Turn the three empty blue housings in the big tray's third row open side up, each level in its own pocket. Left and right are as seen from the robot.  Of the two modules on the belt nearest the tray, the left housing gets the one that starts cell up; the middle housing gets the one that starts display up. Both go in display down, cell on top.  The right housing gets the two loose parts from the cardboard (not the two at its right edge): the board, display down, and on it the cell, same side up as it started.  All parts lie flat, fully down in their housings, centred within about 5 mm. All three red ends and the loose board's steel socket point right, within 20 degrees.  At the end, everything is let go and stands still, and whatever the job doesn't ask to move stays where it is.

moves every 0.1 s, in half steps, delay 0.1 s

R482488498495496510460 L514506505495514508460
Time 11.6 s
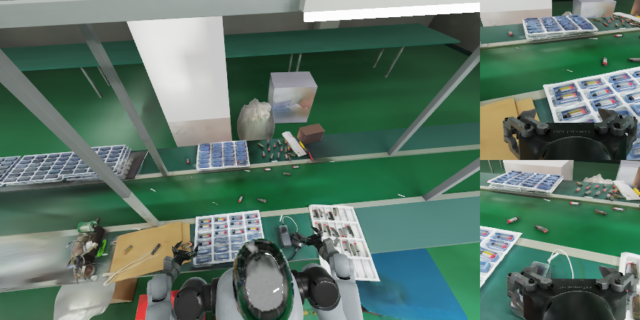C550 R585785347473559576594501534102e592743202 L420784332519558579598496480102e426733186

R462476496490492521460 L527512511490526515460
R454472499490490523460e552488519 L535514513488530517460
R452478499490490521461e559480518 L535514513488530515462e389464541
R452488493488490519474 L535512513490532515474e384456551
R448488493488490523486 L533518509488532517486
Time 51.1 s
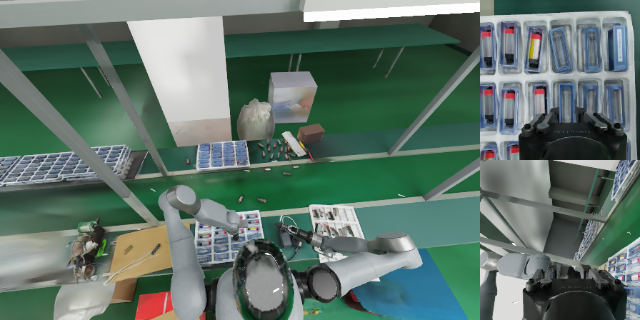C550 R541762346407489536498597523037e646692292 L486814344510600500509499400026e428664338

L498510504
L500512500
L500512500
L502512502
L500512502e514504505
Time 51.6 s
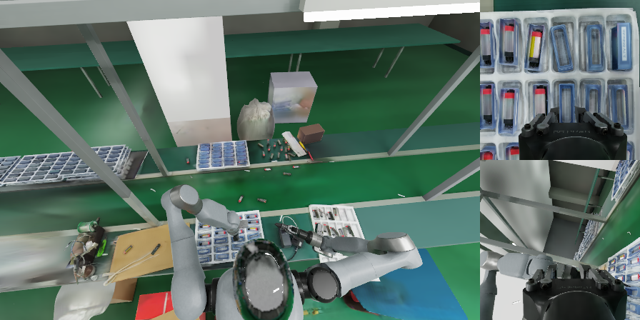C550 R541762346407489536498597523037e646692292 L486817344509600500509499400026e430665338

L500510500e512502503
L500500500
hold
L500500500
hold
L500500500500500500514
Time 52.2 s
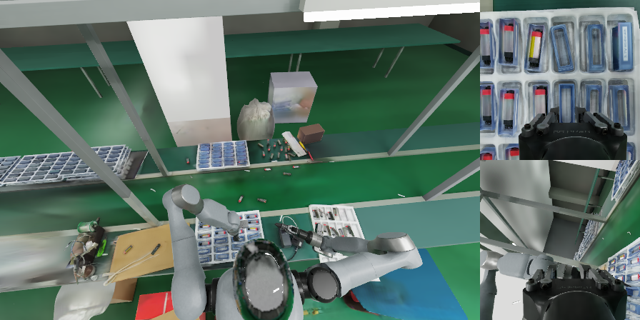C550 R541762346407489536498597523037e646692292 L486817344509600500509499400026e431665339

L500500500500500500508
L500500500500500500505
hold
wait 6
L500480500
L500460500
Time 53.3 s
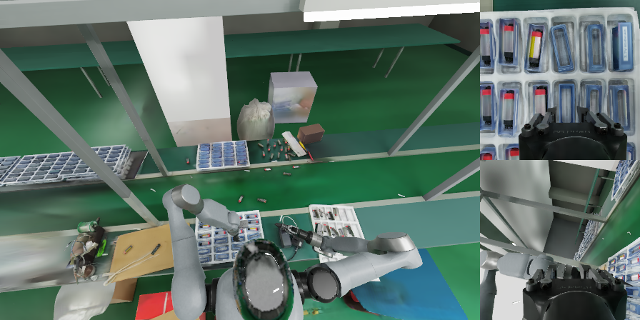C550 R541762346407489536498597523037e646692292 L486817344509600500509499400034e431664339

L518458504500496498500
L534466503501492494500
L546478506501492494500
L550488507501492494500
L555494509503492494500
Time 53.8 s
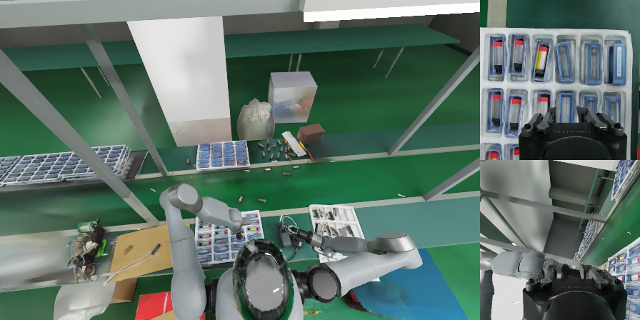C550 R541762346407489536498597523037e646692292 L492809345512599501515499401034e431660337

L553498509501492494500e525510511
L534500505
L527502509502496498500
L531504507500494496500
L536504504
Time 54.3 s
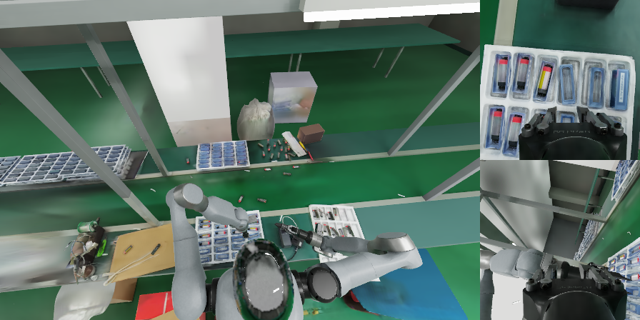C550 R541762346407489536498597523037e646692292 L502809347515599503521499402034e436662339

L520502504
L518504504500498498500
L514508503500496498500
L516508502500496498500
L514506501
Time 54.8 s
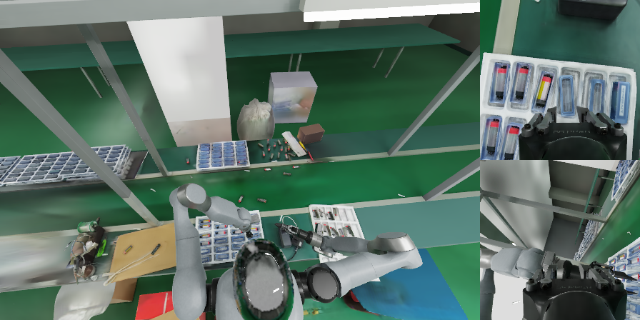C550 R541762346407489536498597523037e646692292 L507810348517598503524499403034e438665340

L514506501500498498500
L514506503
L514506501500498498500
L512504501e492514503
L506502501e490512503
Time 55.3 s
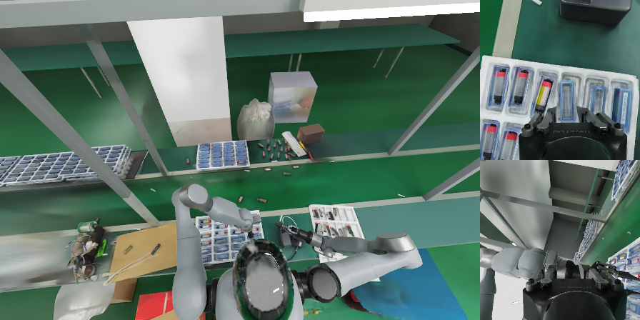C550 R541762346407489536498597523037e646692292 L510812348518598503525499403034e439667341

hold
hold
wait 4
L502504498
L504508498
L504510500
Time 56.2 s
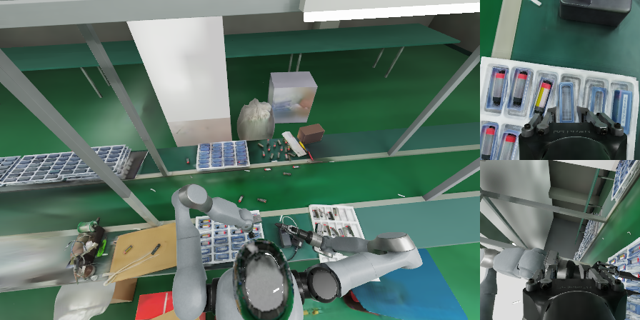C550 R541762346407489536498597523037e646692292 L510812348518598503525499403034e438668341

L504510500
L504512500
L502510500
L500512500
L500512500
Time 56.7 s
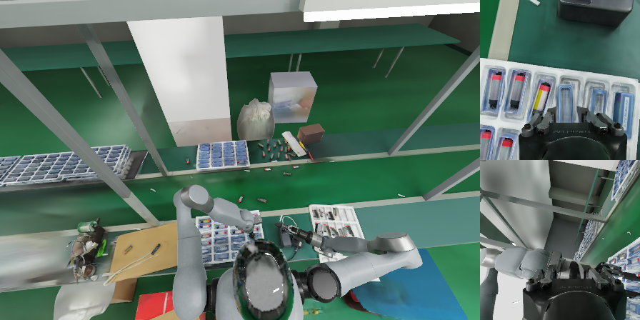C550 R541762346407489536498597523037e646692292 L511815348519598503525499403034e439671342

L498512500e494516503
L498512502e492518503
L500512500
L502510500
L502504500
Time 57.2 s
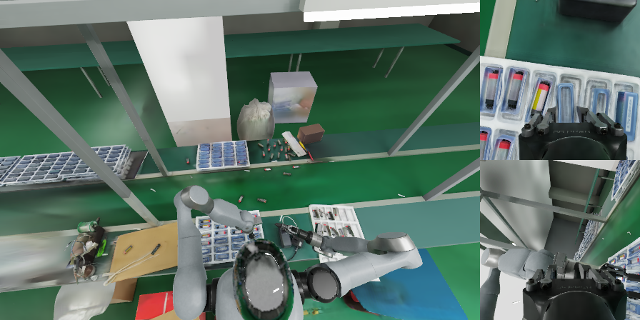C550 R541762346407489536498597523037e646692292 L511818348518598503525499403034e438674343

hold
hold
hold
L500502500500500500486
L500500500500498500486
L500500500500498500490
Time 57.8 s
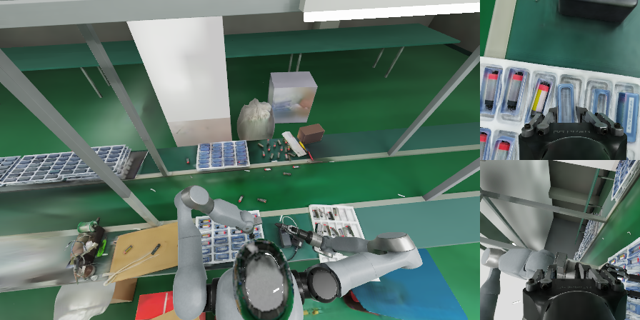C550 R541762346407489536498597523037e646692292 L511818348518598504525499403028e439674343

L500500500500500500494
L500500498500500500494
L500500498500500500494
L500488500500500500504
L500476500
L500470502
L500470500
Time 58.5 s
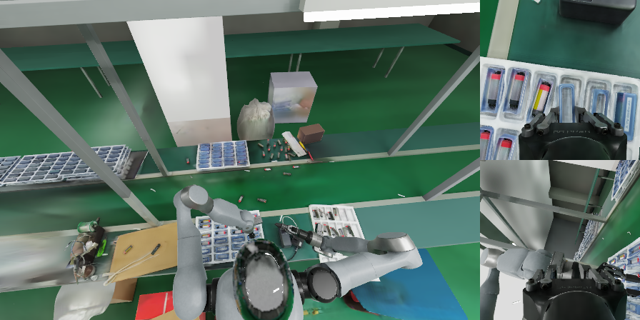C550 R541762346407489536498597523037e645692293 L511815348518598504526499403026e437672342

R478502498500494498500 L500466498493492487500
R454506494500486498500 L500462498486484475500
R441504490500484498500 L490464501487482471500
R441506488500484496500e481502550 L490464497487482473500
R443504488500484496500 L487466493485482472500e427496469
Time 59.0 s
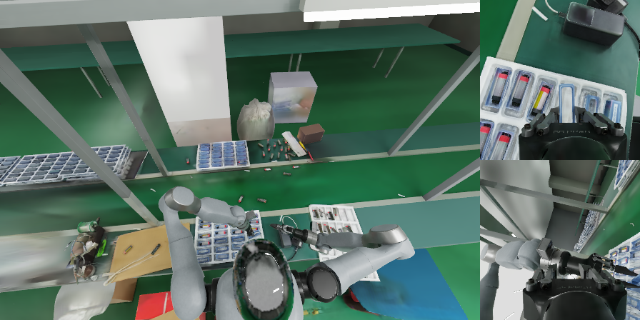C550 R533763345404491528498597523037e642692301 L511806347535594498534485407026e423670338

R441502488500484496500 L488466495485482472500e429500467
R441504488500484496500 L482468496485482472500
R441502490500484498500 L486468495485482472500
R441504490500484498500 L483472492483482472500
R441504490500484496500 L485468492483482472500
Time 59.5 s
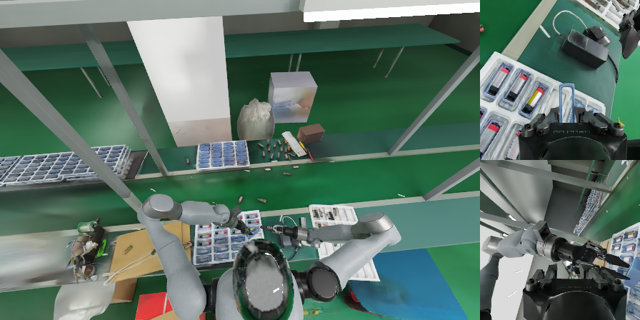C550 R519764342401494514498597523037e636692313 L509797346559580493541462417026e403673328

R442504492500484496500 L480470496485480472500
R442502492500484496500 L482470496485480472500e435538449
R454502496500486498500e461494548 L481472492483482472500e439540448
R464500496500490498500e466494541 L484468494485482470500
R482502498 L484468498485480470500
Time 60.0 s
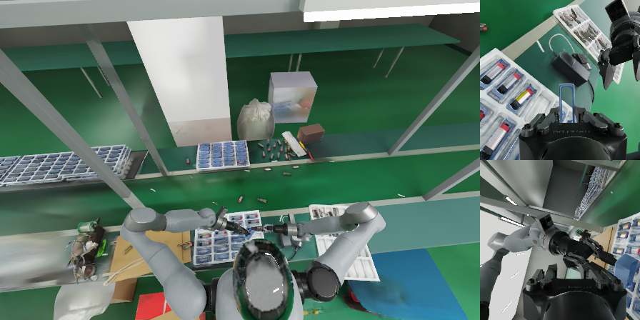C550 R506765341400497502498597523037e628692325 L505788344579560494541440431026e387681316

R494502499 L482470496485482472500
L480472496485482472500
L480472496485480472500
L478474494483480472500
Re487492513 L480472494483482472500
